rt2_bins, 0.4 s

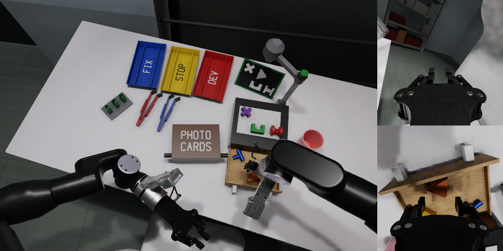R 355 -181 59, 10 0 -100, 21 98 2, 49. L 131 -48 167, -44 -90 -1, -80 39 46, 20. Camera 151 -11 855, 36 9 -93, 24 -97 0

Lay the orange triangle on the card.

0 119 126 122 128 143 122 70 128 128 128 128 128 128 180
